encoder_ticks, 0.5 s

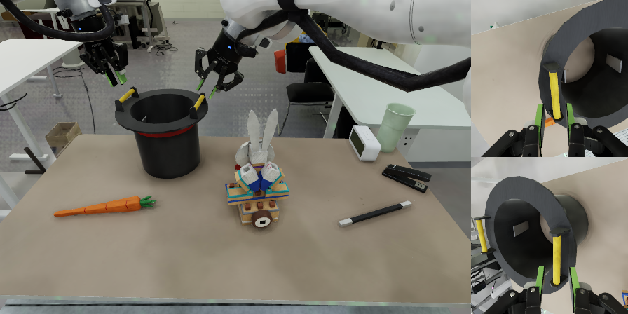R joints 22 25 14 -78 19 123 40, 606 79 263, 9 49 -87, -16 -85 -50, 30. L joints 19 21 -25 -74 -6 92 9, 649 332 270, -5 -25 -97, -17 -95 26, 26. Camera -64 7 562, 78 -1 -62, -1 -100 1
2301,2335,2211,1162,2259,3450,2499,30,2266,2291,1764,1202,1982,3099,2153,26

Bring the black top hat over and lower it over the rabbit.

2310,2359,2216,1160,2252,3478,2502,30,2268,2278,1763,1141,1977,3149,2159,26
